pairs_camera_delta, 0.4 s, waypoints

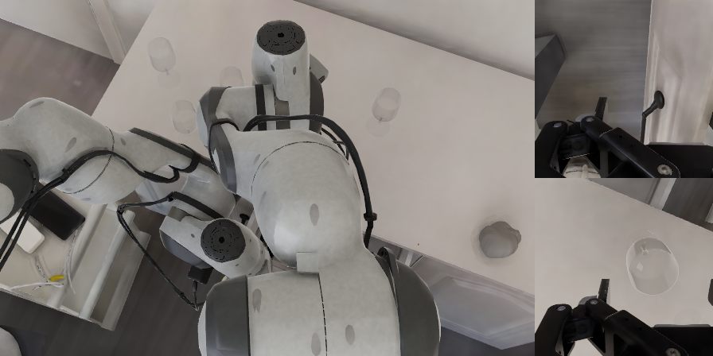R 20 -79 1151, 0 35 94, -100 -1 1, 87. L -3 206 1257, 20 31 93, 38 -90 22, 88. Camera 1213, 0 -35 -94

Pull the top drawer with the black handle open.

L: position x=-17 y=+38 z=-14 rotation rx=+0.0 ry=-0.1 rz=-0.1 grip=-1
